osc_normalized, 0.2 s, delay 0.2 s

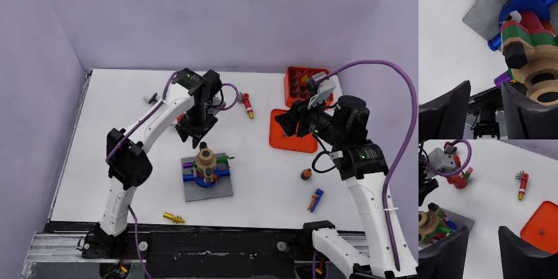R 284 -194 340, 79 53 -31, 51 -85 -14, 34. L 297 69 177, 3 -2 -100, -60 -80 0, 36. Camera -166 15 965, 51 0 -86, 0 -100 0

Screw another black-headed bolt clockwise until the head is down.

[0.000, 0.000, 0.000, 0.000, 0.000, 0.000, 0.23, 0.008, -0.003, 0.015, -0.013, 0.003, 0.181, 0.18]
